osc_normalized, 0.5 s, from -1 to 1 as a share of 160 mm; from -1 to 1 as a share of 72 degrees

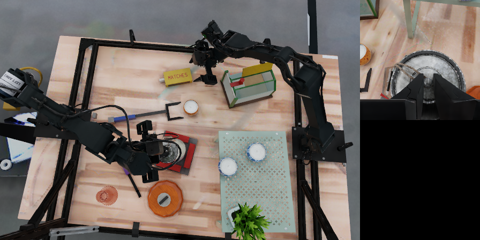R 258 2 45, -16 59 -79, -96 -28 -1, 79. L -98 77 192, 16 -68 -71, -97 -23 0, 9. Camera -200 25 1005, 25 2 -97, 9 -100 1

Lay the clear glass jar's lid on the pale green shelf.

[-0.010, 0.041, -0.054, 0.001, 0.000, -0.003, -1.00, 0.000, 0.000, 0.000, 0.000, 0.000, 0.000, 1.00]
